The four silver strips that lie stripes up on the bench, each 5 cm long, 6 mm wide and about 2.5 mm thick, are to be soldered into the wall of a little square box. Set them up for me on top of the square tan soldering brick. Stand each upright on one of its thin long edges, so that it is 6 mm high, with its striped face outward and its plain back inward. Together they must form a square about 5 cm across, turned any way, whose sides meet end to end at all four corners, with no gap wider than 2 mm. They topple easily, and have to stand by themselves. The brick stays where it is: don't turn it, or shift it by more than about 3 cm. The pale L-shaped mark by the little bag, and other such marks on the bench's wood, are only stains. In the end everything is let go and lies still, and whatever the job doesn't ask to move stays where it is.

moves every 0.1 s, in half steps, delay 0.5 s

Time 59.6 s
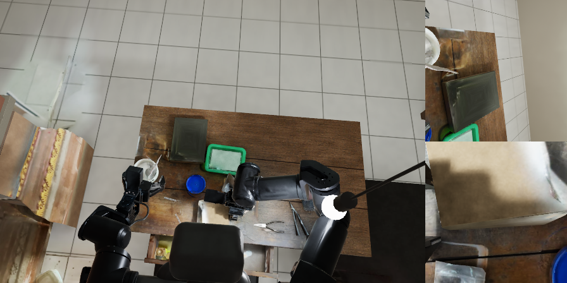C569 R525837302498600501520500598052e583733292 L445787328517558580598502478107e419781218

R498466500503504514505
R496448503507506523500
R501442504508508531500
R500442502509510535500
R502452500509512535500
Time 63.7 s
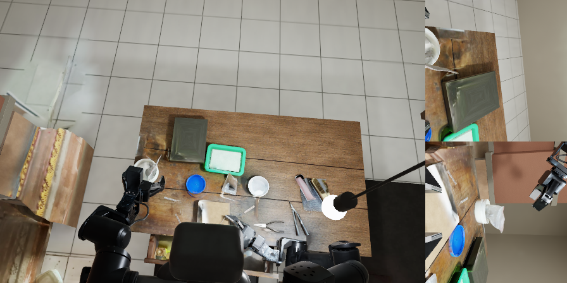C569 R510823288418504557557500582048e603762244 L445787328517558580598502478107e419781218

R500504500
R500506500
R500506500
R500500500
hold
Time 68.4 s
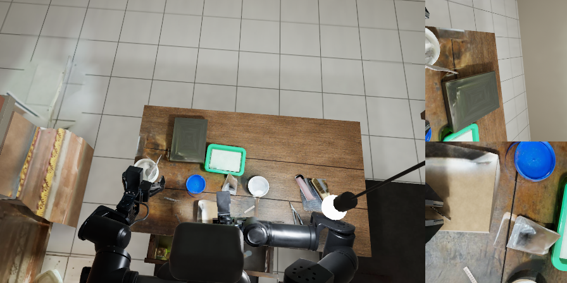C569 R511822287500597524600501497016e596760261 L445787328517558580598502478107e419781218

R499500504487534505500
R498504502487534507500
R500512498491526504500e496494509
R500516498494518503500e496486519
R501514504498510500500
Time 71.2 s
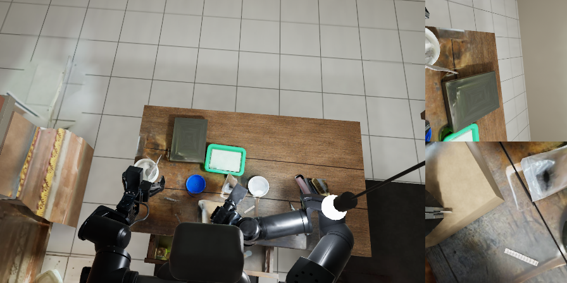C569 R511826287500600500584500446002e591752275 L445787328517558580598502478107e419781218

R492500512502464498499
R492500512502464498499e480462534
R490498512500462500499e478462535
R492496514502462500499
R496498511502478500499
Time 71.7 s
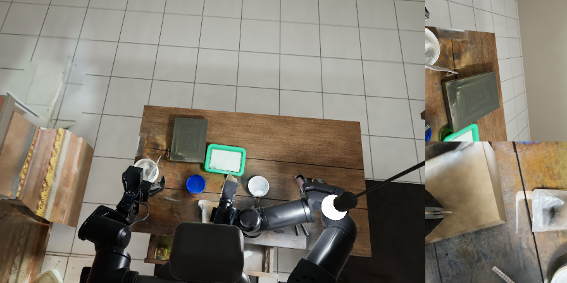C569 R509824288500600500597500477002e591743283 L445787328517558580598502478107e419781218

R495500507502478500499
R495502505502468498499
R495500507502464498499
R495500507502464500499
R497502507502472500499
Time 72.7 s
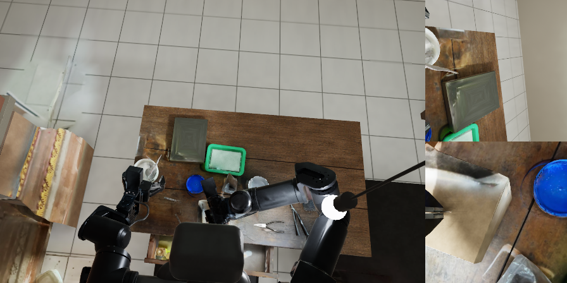C569 R506825290500600501594500535001e582732292 L445787328517558580598502478107e419781218

hold
R502504498
R504506499
R502508498
R502510500
R502510498
R500508498
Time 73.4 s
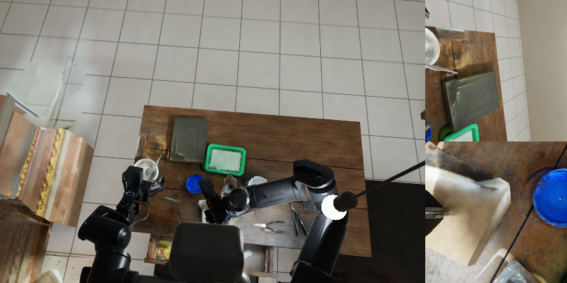C569 R506825291500600501592500539001e581731293 L445787328517558580598502478107e419781218

R500506498
R500506500
R500506500
R500506498
R500506498
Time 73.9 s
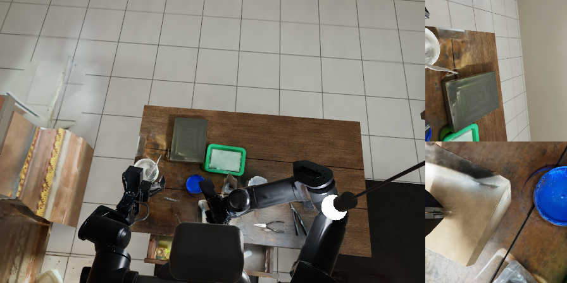C569 R506827290500600501592500539002e581731293 L445787328517558580598502478107e419781218

R500500500
hold
hold
hold
R500500500500500500514 L504510497494500501460
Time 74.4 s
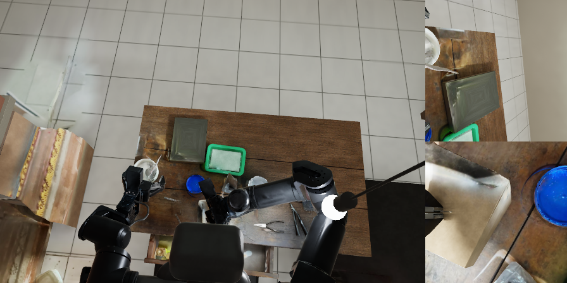C569 R506827291500600501592500539002e581732293 L445787328517558580598502478107e419781219

R500500500500500500511 L509518492488500502460
R500492500500500500508 L520532490476502505461
R500482500 L526546487469502506480
R516460507500496500500 L515562483460500512494e427486596
R531444512500494500500 L518572476452500513500e442486601
R551452523502494500540 L519570474451500511500e441480593
R562468527504492501540 L517568474454500513500e439474583
R570478527504494499537e557476471 L514566477458502512500e443470572
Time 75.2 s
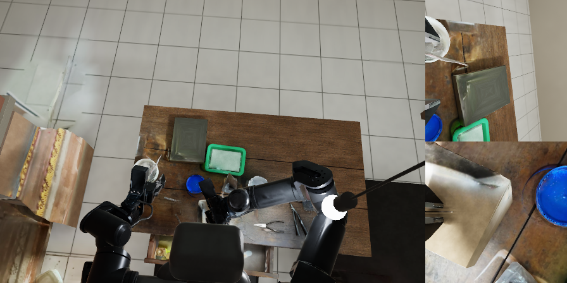C569 R507826290500600500592500539011e582730293 L449793326517567572597501477062e417781226

R574482522502494500518e557482467 L515556483469504510500
R570484523502494502508 L518546486475502507500
R570484525502494500500 L520546486474502505500e475478548
R544488518 L511528494487502505500e466474537
R546490518502498500500 L507534493487502507500
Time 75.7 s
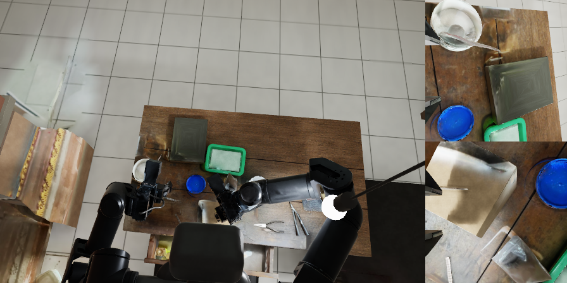C569 R519817293500600500589499546052e591722290 L454807320510588547597501477062e406778241

R554488516500494502500 L510546490481502506500
R561488521502496500500 L512550489478500504500e496486542
R546490518 L511536496484500503500e485480540
R533494512502498500500 L502532498485502505500
R526496509 L502530498485502505500
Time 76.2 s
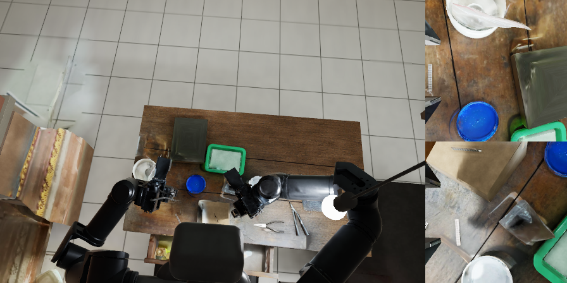C569 R533814297499600501586500551059e602718283 L457817317506595531597501475062e400773251

R522496508500498500500e512504488 L502526500487500505500
R518496507e508506490 L504520499488500502500e489476539
R509498506 L502516502490502502500e481470540
R509498502 L493512503493502505500
R505498503 L500506502
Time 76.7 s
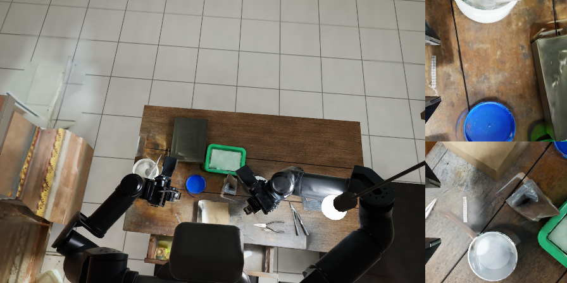C569 R544812301499600501584500554059e607715279 L459827315503599515597501475062e400770259

L500506502496500501500
L502508500494500501500e487476527
L502512500494500501500e486470533
L493510503494502503500
L496506501
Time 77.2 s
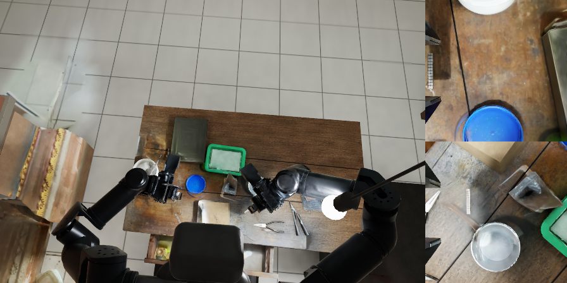C569 R547812301499600501584500554059e609715277 L459831315501600507597500475062e399766266

hold
Le496490511
Le496490511
hold
hold
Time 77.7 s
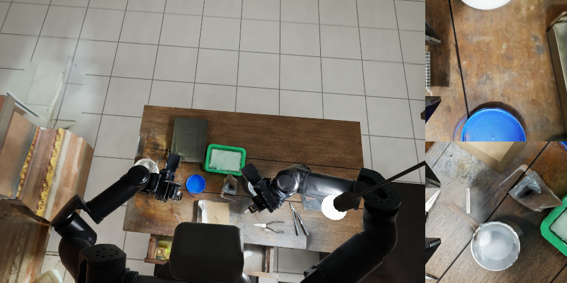C569 R547811302499600501584500554059e609715277 L459833315501600502597500475062e398763270

hold
L502506500
L500510500
L498512500
L502512500e494486513
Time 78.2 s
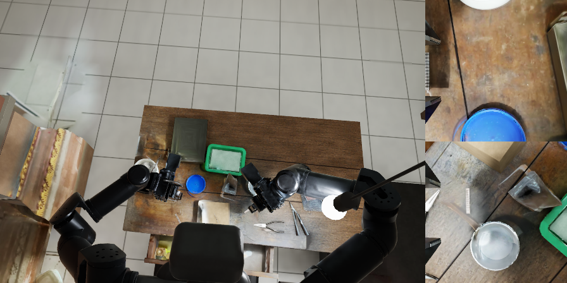C569 R547811302499600501584500554059e609715277 L459833315501600502597500475062e397762271

L502514498e495484515
L494510501
L496508501
L498506498
L498506498
L497506496e494488509
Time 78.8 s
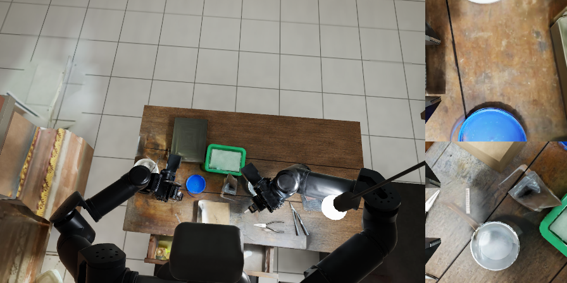C569 R547811302499600501584500554059e609715277 L460836315501600501597499475062e397762272

L497506494e494486509
L496504499
L500504498
L500506498
L500500500
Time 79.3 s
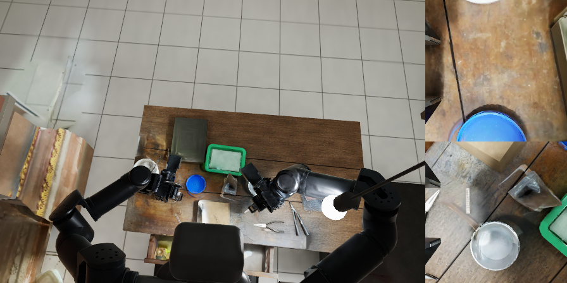C569 R547811302499600501584500554059e609715277 L459837314501600501597499475062e397760273

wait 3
L500500500500500500493
L500498500500500500493
L500500500500500500484
L498500500500500502487
L498502498500500502490
L498502498498500502494
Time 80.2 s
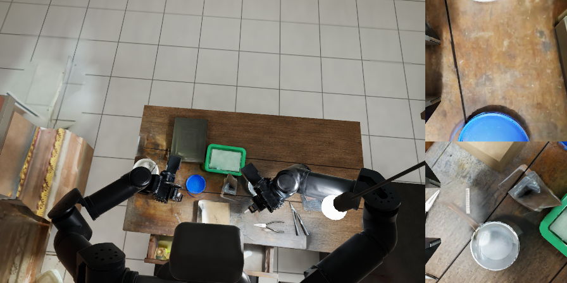C569 R547811302499600501584500554059e609715277 L459837314501600502597499475060e396759274

L498492498500500500494e491488506
L498484498504502499494e485484505
L498464502514510497505
L503446504523514493500
L503440504528518488500
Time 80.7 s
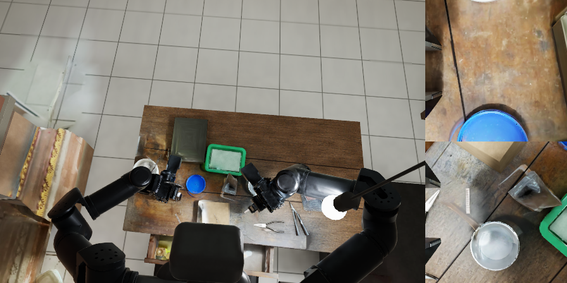C569 R547811302499600501584500554059e609715277 L460837314501600502597500475049e395758274

L502444500530520486500
L506454497532520486500
L509462492530520486500
L517476482528520486500
L522486477530520484500
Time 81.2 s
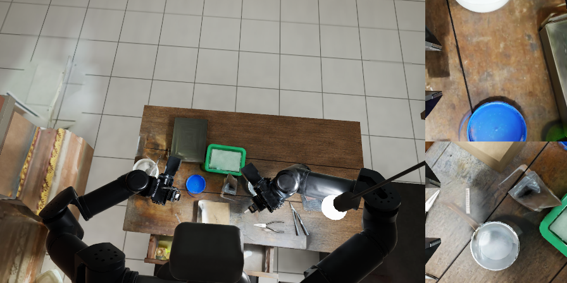C569 R547811302499600501584500554059e609715277 L459828315506599516594500466049e389754271

L534496465527522483500
L536500456525522483500
L545502449521520480500
L549504446521520480500
L552504443521522480500
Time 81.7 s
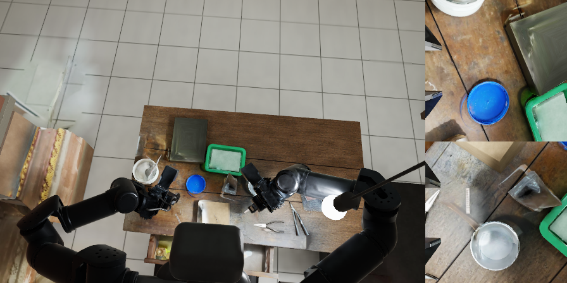C569 R547811302499600501584500554059e609715277 L463819314523588541586501449049e379748262

L553506439520522478500
L552506441520520478500
L550510442518520478500
L553506445517520474500e511528461
L549506450515520475500e515532462
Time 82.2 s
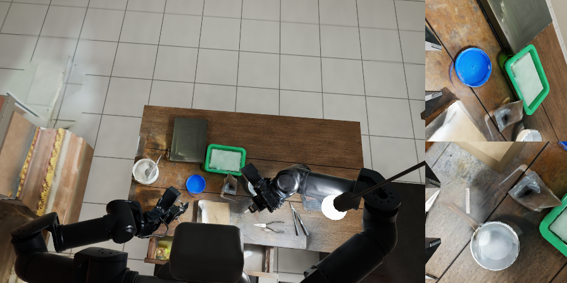C569 R547811302499600501584500554059e609715277 L475818305547570554575501434049e375747252

L542508455515518475500
L534504467515516475500
L520508476508512486500
L517506482509512484500
L521498484514516475500
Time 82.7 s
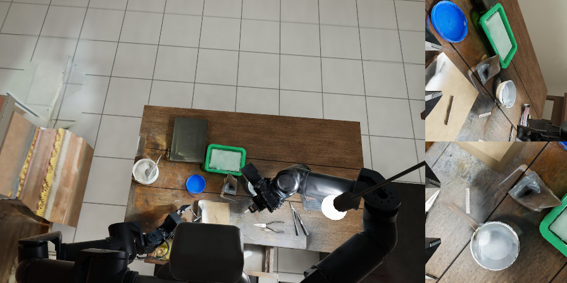C569 R547811302499600501584500554059e609715277 L488818293571545554561501421049e376751245

L512508488509510484500
L505514495508508486500
L505512495507512484500
L504518497508510486500
L505510503506506489500
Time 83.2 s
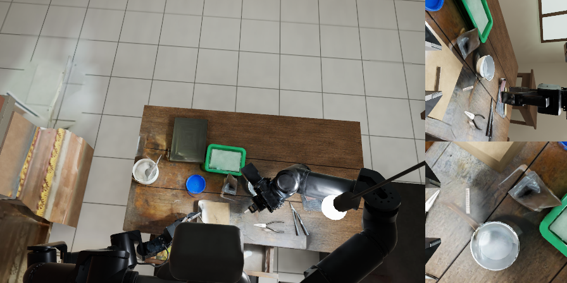C569 R547811302499600501584500554059e609715277 L495817287585523548549500413049e380758241

L503510504504506491500
L501510504505506493500
L501512504503504493500
L503508504503502493500
L503504504
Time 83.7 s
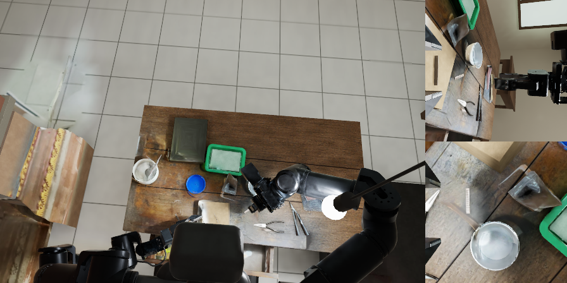C569 R547811302499600501584500554059e609715277 L496820285590510542542500409049e386764241

hold
hold
L502498502
hold
hold
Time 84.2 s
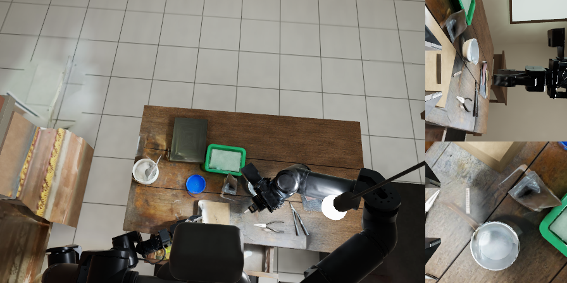C569 R547811302499600501584500554059e609715277 L496822286592504539539500408049e390767241

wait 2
L501500504
L501502506
L501506504
L500510502
L500508502
L500506502
L498504500
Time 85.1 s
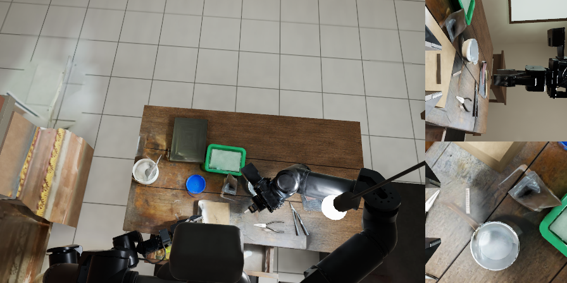C569 R547811302499600501584500554059e609715277 L496822286592504538538500408049e390768241

L498504500
L500504500
L500504500
L500506500
L500508500
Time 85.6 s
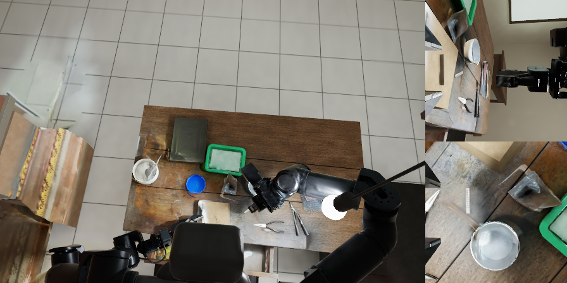C569 R547811302499600501584500554059e609715277 L496824286592503539539500408049e392769241

L500508500
L500500500500500500500
hold
hold
hold
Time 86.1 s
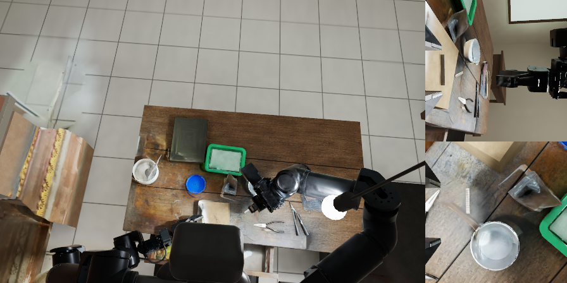C569 R547811302499600501584500554059e609715277 L497824286592503539539500408049e392769241

L498502500
L494502501499498504500
L494502501
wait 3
L500502498498500500514
L500502498498500500512
L500500498500500500509
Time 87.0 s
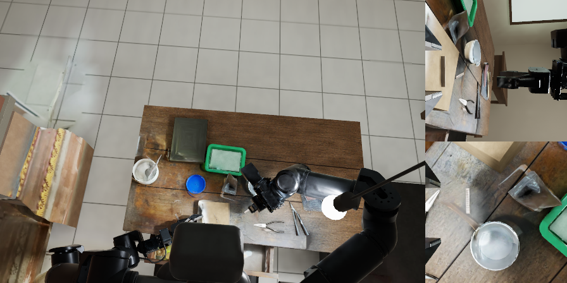C569 R547811302499600501584500554059e609715277 L496824287592504539539501408049e391769241

hold
hold
hold
hold
L498494498
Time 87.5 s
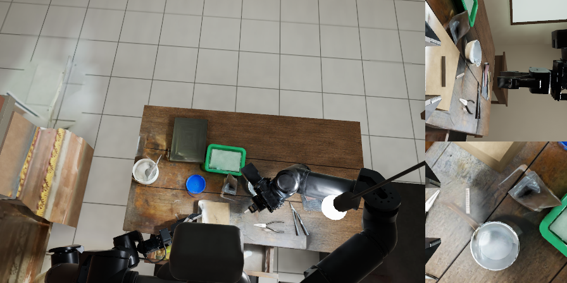C569 R547811302499600501584500554059e609715277 L496824287592504539539500408059e391768241

L496486499
L480474502497498505500
L466464504495496507500
L445470511496496509500
L436484514496496509500
L440494516498496509500
L442506515498496509500
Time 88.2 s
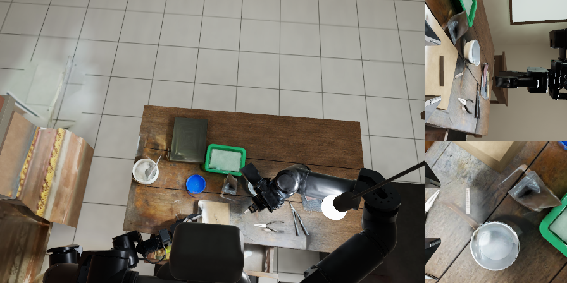C569 R547811302499600501584500554059e609715277 L495822286592506540540500408060e388765241

L442516515496496509500
L444520515496496509500
L465512509497498507500
L479518506497498507500
L485524505497498505500
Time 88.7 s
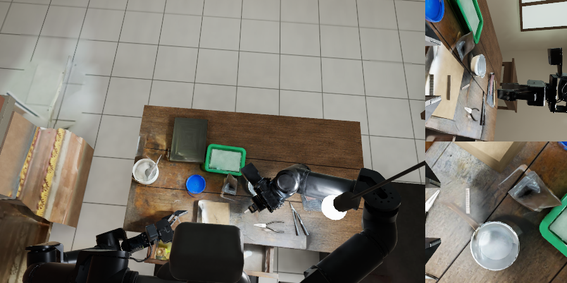C569 R547811302499600501584500554059e609715277 L480818290589514543543500410060e378755242

L487526505497496505500
L493522503499496504500
L494518501
L494514501498500502500
L498510500
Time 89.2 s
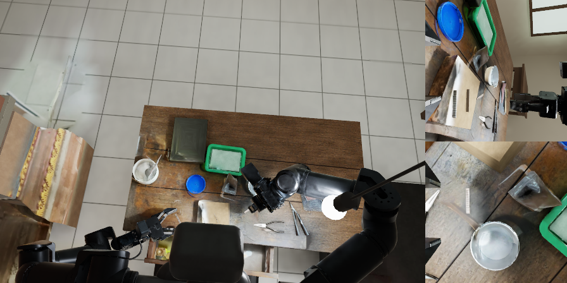C569 R547811302499600501584500554059e609715277 L471824292587522545546500411060e376751242

L500510502498498502500
L502512502
L504512501498498502500
L504510499
L504502499
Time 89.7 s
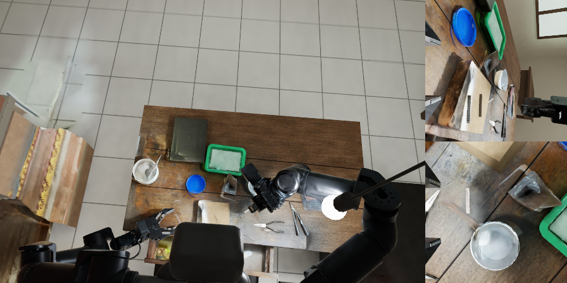C569 R547811302499600501584500554059e609715277 L469828292585525546547500412060e377752241

hold
hold
hold
L502506498
L501510496
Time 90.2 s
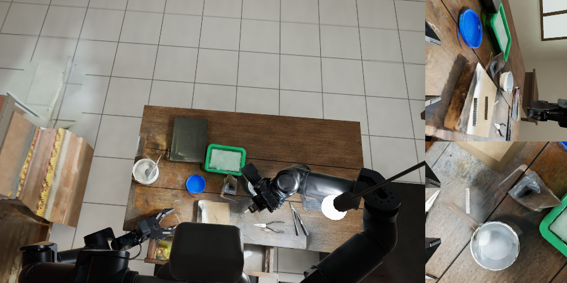C569 R547811302499600501584500554059e609715277 L469830293584527547548500413060e377753241

L501512496500498500500
L503512493
L503508495
L502506498
L500504500
L502504500
L502504498
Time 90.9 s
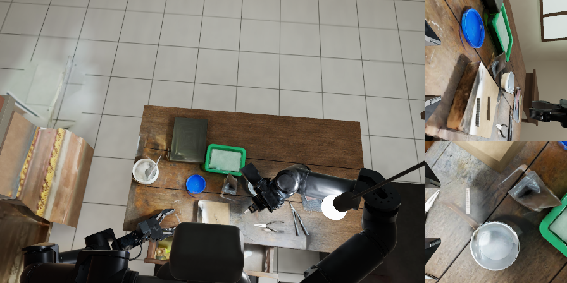C569 R547811302499600501584500554059e609715277 L469832292584527548549501413060e378755241

L502504498
L500506498
L500508498
L500500500
hold
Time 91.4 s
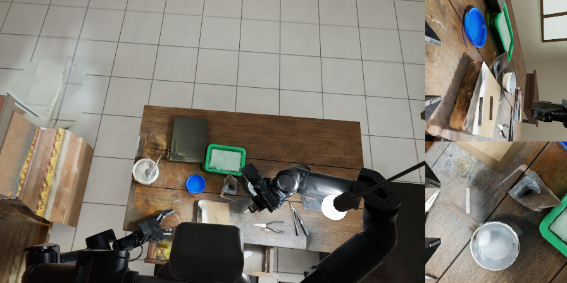C569 R547811302499600501584500554059e609715277 L469833292584526548550500413060e379756241

hold
hold
hold
L500500502500498498500
hold
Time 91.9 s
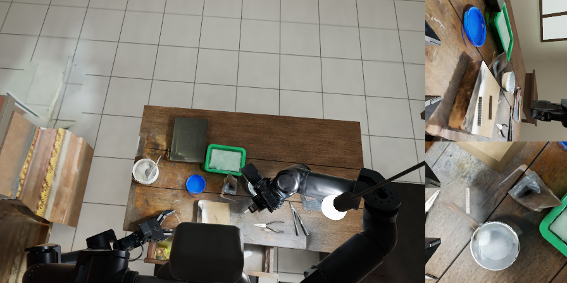C569 R547811302499600501584500554059e609715277 L470833292584526548549500413060e379756241

L502500502500500500483
L502500500500500500483
L502502500500500500488
L500502502500500500495
L500494500500498502500
L500486500498496502500
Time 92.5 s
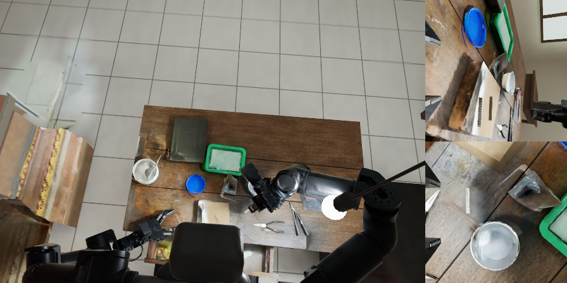C569 R547811302499600501584500554059e609715277 L469833292584526548550500413056e379756241

L500464500494490509506
L500448500489482514500
L502438498487478517500
L503442495485476519500
L507454497483474518500
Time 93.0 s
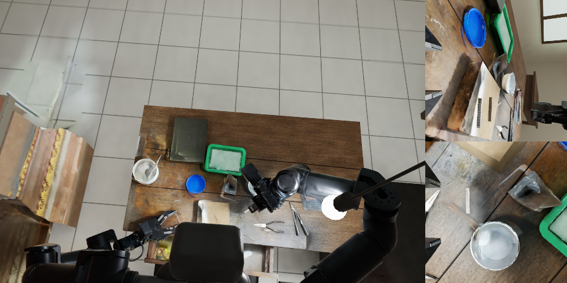C569 R547811302499600501584500554059e609715277 L470832292583527549551500414048e377753241

L512464500483474516500
L519476502481474516500
L522482508480476514500
L531484510482476512500
L531486512482474512500
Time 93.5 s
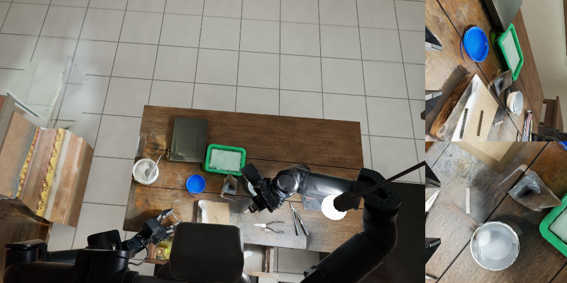C569 R547811302499600501584500554059e609715277 L468822293563548561569501427048e371743242

L538486515480474510500
L540488519480474510500
L543486522481474508500e563580512
L545488520481474506500e572578513
L542492518478472504500
